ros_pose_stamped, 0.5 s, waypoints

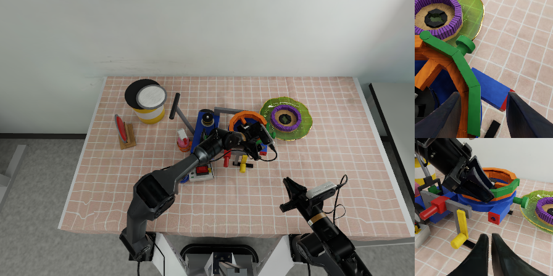R 182 -213 215, 88 39 -27, 40 -91 0, 3. L 343 -139 176, 27 -64 -72, -92 -39 0, 40. Camera -42 36 947, 47 2 -88, 1 -100 -2
right_pose: {position: {x: 0.1821, y: -0.2126, z: 0.2153}, orientation: {x: -0.780, y: -0.165, z: -0.591, w: 0.124}}
right_gripper: {position: 0.0027}
left_pose: {position: {x: 0.3435, y: -0.1390, z: 0.1755}, orientation: {x: 0.772, y: -0.513, z: 0.312, w: 0.207}}
left_gripper: {position: 0.0397}

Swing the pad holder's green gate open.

right_pose: {position: {x: 0.1821, y: -0.2121, z: 0.2145}, orientation: {x: -0.779, y: -0.166, z: -0.591, w: 0.128}}
right_gripper: {position: 0.0034}
left_pose: {position: {x: 0.3356, y: -0.1470, z: 0.1715}, orientation: {x: 0.774, y: -0.512, z: 0.310, w: 0.207}}
left_gripper: {position: 0.0400}
